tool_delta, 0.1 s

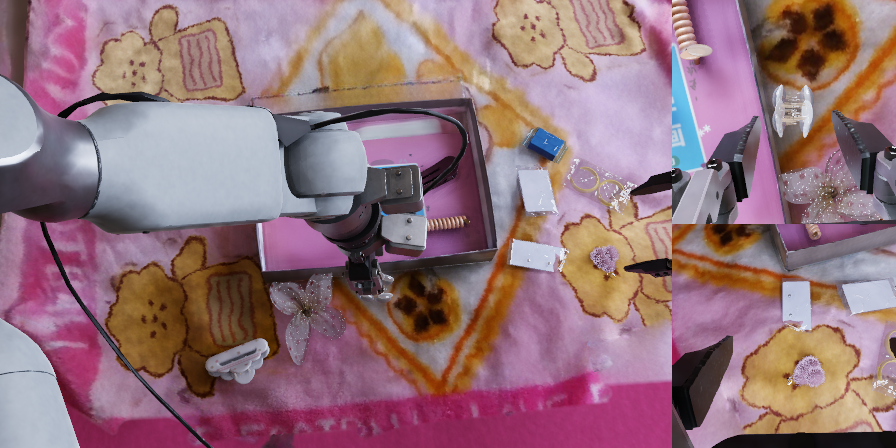R 351 932 371, -61 79 12, 19 0 98, 99. L 50 987 339, 21 98 -1, -2 -1 -100, 46. Camera 1064, 0 93 38, 100 0 0

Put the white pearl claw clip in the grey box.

R500500500500500500501 L500502504500498501501
